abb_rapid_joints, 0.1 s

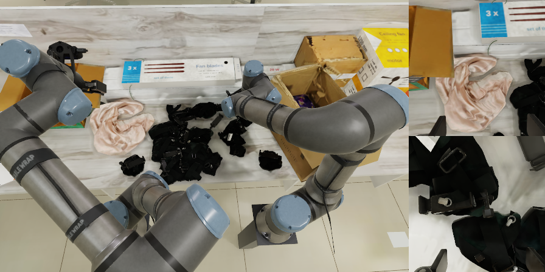R joints -66 -103 -116 -52 85 -91, 516 -240 65, 2 -8 -100, 90 43 -1, 88. L joints -44 -54 -111 -85 70 43, 376 366 402, 46 -1 -89, -1 -100 1, 88. Camera -150 11 1007, 50 -3 -87, -4 -100 2
T_ROB_R: MoveAbsJ [-66.1,-102.6,-116.0,-51.9,85.0,-91.4], vmax, fine, tool0;
T_ROB_R: g_MoveTo 87.6;
T_ROB_L: MoveAbsJ [-44.1,-54.0,-111.4,-85.2,70.4,42.7], vmax, fine, tool0;
T_ROB_L: g_MoveTo 87.6;

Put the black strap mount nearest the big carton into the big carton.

T_ROB_R: MoveAbsJ [-66.2,-103.9,-116.9,-49.8,85.0,-91.5], vmax, fine, tool0;
